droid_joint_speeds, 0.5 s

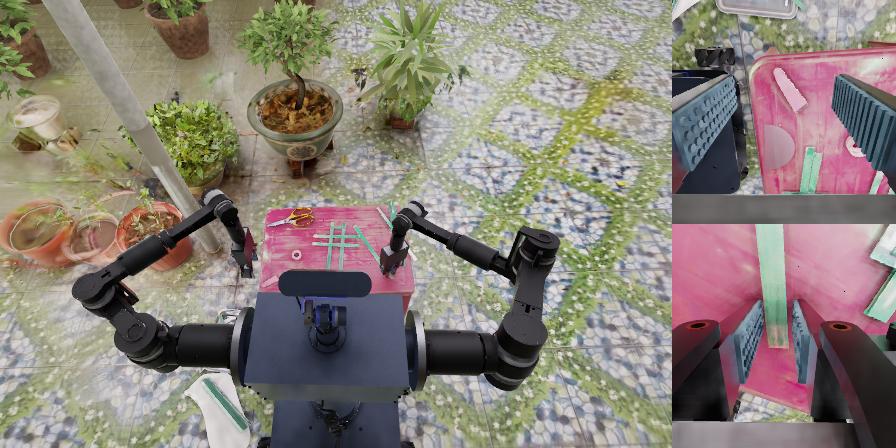R joints -20 63 -74 75 77 20, 423 -204 16, 1 -1 -100, 49 -87 1, 20. L joints 2 33 -102 92 -89 44, 370 307 144, 0 1 -100, 100 1 0, 64. Camera -198 -40 1317, 54 4 -84, 3 -100 -2

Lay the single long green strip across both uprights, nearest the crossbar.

[0.00, 0.00, 0.00, 0.00, 0.00, 0.00, 0.87, 0.00, 0.00, 0.00, 0.00, 0.00, 0.00, 0.22]
